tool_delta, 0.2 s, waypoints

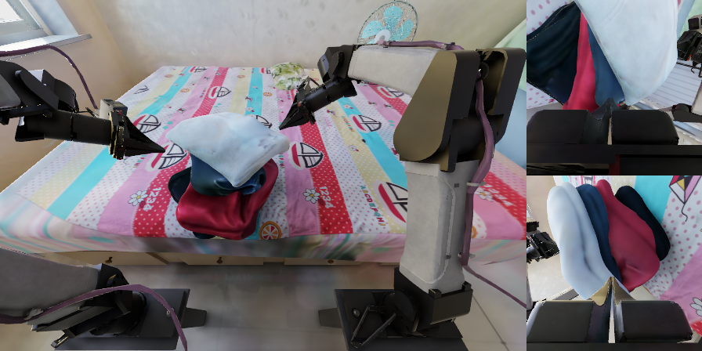R 60 275 450, -80 59 11, 60 80 0, 0. L -268 267 328, 66 58 49, 53 -81 25, 0. Camera 468, 0 75 66, 100 0 0

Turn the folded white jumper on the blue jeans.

R506484511511497501500 L502504503489500495500
